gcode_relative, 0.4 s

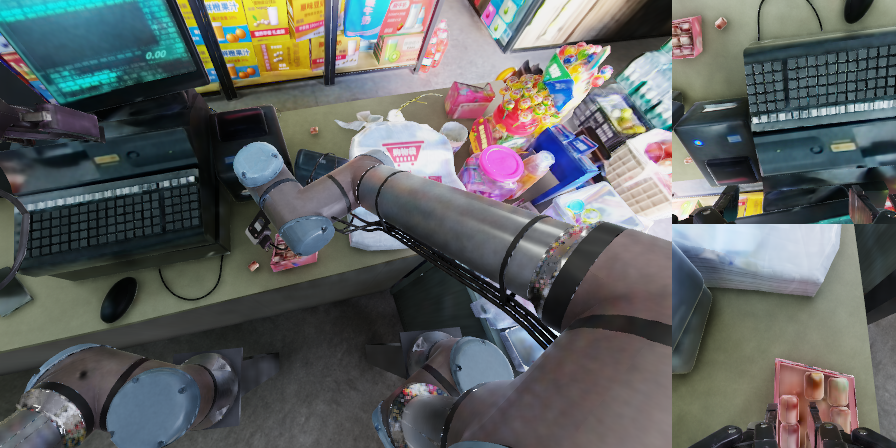R 347 41 94, 1 -14 -99, -100 -9 0, 27. L 376 343 438, 51 0 -86, 0 100 1, 87. Camera 74 1 766, 39 -8 -92, -9 -99 5

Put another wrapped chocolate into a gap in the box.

T1 G91 G1 X-41.8 Y87.8 Z6.6 A5.3 B0.7 C21.6 S41.2
